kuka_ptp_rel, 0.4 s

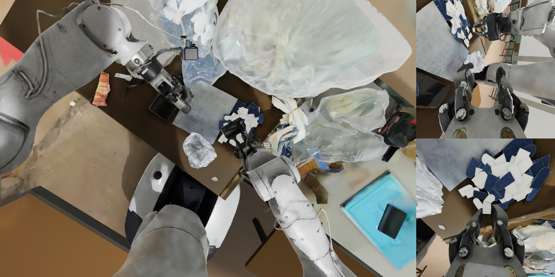R joints -56 -60 31 -98 -53 0 71, 349 -60 41, 17 26 -95, 81 -58 -2, 17. L joints 33 -51 -25 -57 -39 -34 -87, 382 152 182, -33 -84 -43, -34 -32 88, 46. Camera 369 78 728, -8 -3 -100, 42 -91 0

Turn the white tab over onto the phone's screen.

R: PTP_REL {A1 -6.09, A2 13.07, A3 6.45, A4 -11.35, A5 6.59, A6 -10.78, A7 -22.51}
R: GRIP(13.8)
L: PTP_REL {A1 8.82, A2 -4.77, A3 -2.85, A4 3.92, A5 -15.51, A6 1.72, A7 -0.01}
L: GRIP(46.8)
